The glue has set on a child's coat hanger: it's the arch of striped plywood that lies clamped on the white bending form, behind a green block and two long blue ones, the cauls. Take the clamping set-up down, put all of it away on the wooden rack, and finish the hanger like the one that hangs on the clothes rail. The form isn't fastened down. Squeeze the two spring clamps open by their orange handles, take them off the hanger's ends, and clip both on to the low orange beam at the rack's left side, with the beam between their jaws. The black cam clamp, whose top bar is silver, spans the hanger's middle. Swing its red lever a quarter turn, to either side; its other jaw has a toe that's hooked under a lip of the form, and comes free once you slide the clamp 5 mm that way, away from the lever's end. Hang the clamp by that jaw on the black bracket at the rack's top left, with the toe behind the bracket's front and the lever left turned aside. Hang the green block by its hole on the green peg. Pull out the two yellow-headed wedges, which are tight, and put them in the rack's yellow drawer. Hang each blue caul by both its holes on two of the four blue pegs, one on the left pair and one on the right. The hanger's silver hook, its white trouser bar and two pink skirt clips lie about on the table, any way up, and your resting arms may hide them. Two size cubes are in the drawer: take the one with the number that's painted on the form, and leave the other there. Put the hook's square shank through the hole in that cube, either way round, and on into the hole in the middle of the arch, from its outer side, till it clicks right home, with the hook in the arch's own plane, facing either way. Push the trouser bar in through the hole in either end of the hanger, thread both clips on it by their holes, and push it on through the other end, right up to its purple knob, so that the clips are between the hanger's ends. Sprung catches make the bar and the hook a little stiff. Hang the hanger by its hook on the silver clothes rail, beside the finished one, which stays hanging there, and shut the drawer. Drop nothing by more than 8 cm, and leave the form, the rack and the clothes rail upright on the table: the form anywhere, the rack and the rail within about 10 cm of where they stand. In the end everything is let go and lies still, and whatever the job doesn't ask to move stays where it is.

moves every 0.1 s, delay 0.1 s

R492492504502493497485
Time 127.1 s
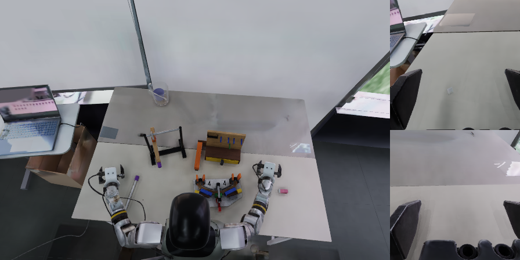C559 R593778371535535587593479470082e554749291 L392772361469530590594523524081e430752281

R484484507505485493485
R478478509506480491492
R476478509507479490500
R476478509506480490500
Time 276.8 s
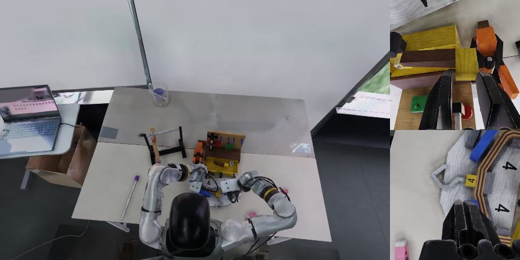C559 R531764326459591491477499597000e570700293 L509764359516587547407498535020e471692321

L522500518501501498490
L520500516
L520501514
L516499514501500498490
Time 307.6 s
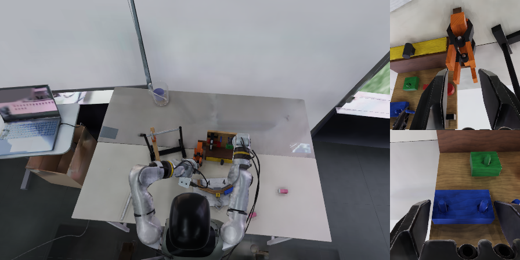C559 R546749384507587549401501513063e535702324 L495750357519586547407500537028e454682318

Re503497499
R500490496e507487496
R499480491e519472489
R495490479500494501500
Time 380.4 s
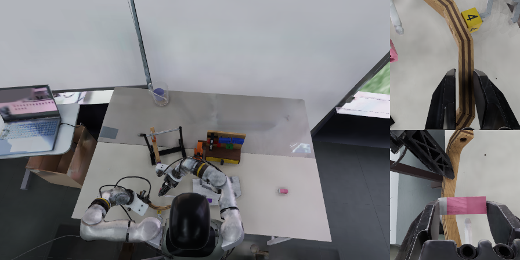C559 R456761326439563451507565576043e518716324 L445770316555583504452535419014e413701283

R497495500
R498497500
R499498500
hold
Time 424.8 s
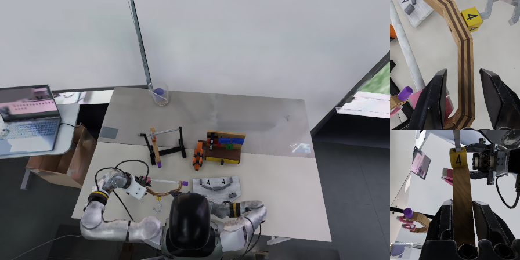C559 R468748323406490533498407464018e556739303 L446750326559581500453535419031e414699284

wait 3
L492489500
L485479500
L481467503501498499500
L481463503501496498500
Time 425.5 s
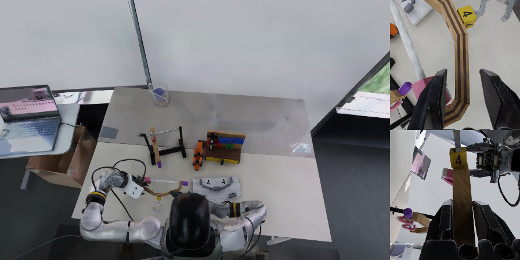C559 R468748323406490532498407464018e556739303 L442744325558582500452534419031e414699282

L487472503500496498500
L489472505499493496500
L487468508499489494500
L489467509501486493500
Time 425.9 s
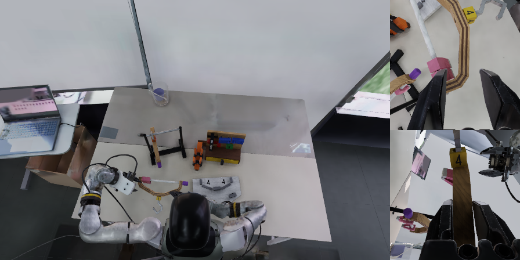C559 R468748323406490532498407464018e556739303 L437734327560580504460534415031e414698281

L492477506500492495500
R505501507493501505490 L490488509500491495500
R510502514487501511490 L484494514501488493500
R510503516484502513490 L483505516504487492500
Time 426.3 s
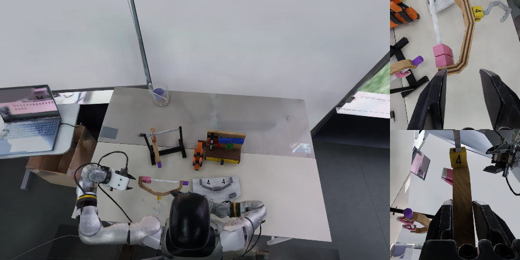C559 R469747325407487533503405470018e556739303 L432731329564576511476533409031e414698281

R508504513485503512490 L484522512502487493500
R506502510487503511490 L486532509500488494500
R504501509488502510490 L487536507500490495500
R504501508488502510490 L487537507500490496500
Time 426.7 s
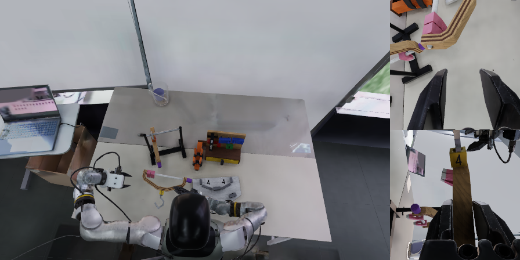C559 R472748329410480539516402485018e556741302 L428741332567571520492534406031e414701284

R504501508488502511490 L487538506501491497500
R504501509486503513490 L490523504501493498500
R504501510484504515490 L494509502501496500500
R504501511482504516490 L496499501
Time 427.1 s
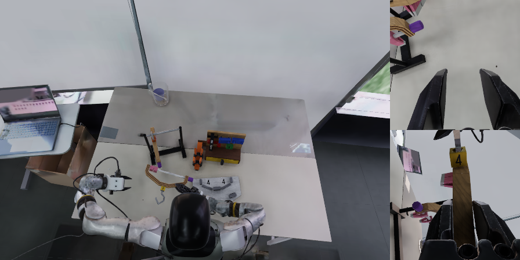C559 R473748332415473546530405500018e555743300 L425751334568569525500534406031e413705287

R505501511482504516490 L497500500
R505501512482504516490 L497500499
R505501511482503516490 L497500499
R505501511482503516490 L497500499
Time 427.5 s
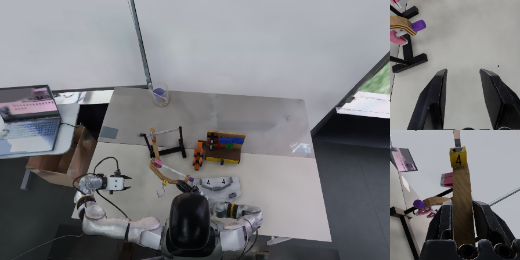C559 R475748337424468556548414516018e553745299 L425751334568569526500535406031e413705287

R504501510482503517490
R504501510482504517490
R504501510482504516490
R505501511481504516490
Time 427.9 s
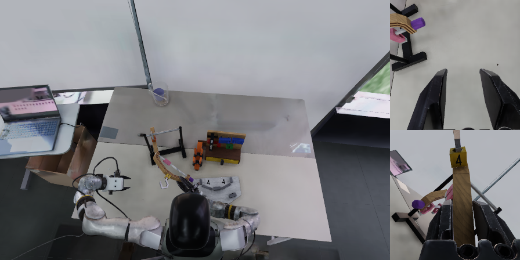C559 R477748340433467567564430530018e551748297 L425751334567569526500534406031e413705287

R505501511481503517490
R504502510482503517490
R504502510482503516490e492510490
R503501511481504515490e491510489
